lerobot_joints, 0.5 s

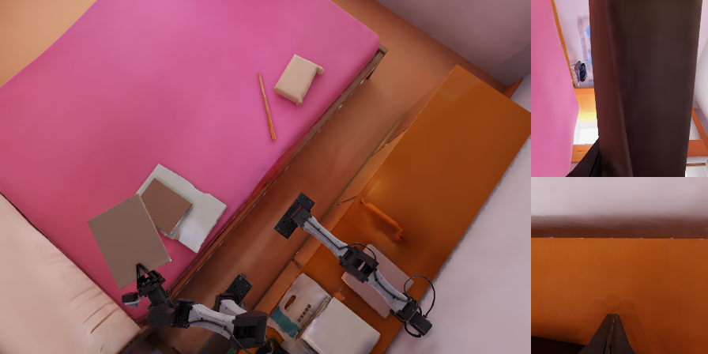R joints 176 159 145 -54 -10 -1, -610 -213 352, -38 -15 -91, 0 99 -16, 0. L joints 31 57 29 32 49 -94, 326 274 653, 94 -32 4, -4 2 100, 21. Camera 56 -87 1728, 12 -15 -98, -79 -62 0
{"right_j1.pos": 175.7, "right_j2.pos": 159.2, "right_j3.pos": 144.7, "right_j4.pos": -53.5, "right_j5.pos": -10.3, "right_j6.pos": -0.9, "right_grip.pos": 0, "left_j1.pos": 30.9, "left_j2.pos": 56.7, "left_j3.pos": 28.6, "left_j4.pos": 31.9, "left_j5.pos": 49.4, "left_j6.pos": -93.5, "left_grip.pos": 21}

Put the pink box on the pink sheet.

{"right_j1.pos": 176.5, "right_j2.pos": 158.8, "right_j3.pos": 143.1, "right_j4.pos": -57.2, "right_j5.pos": -11.8, "right_j6.pos": -0.4, "right_grip.pos": 0, "left_j1.pos": 30.9, "left_j2.pos": 56.7, "left_j3.pos": 28.6, "left_j4.pos": 31.9, "left_j5.pos": 49.4, "left_j6.pos": -93.5, "left_grip.pos": 0}
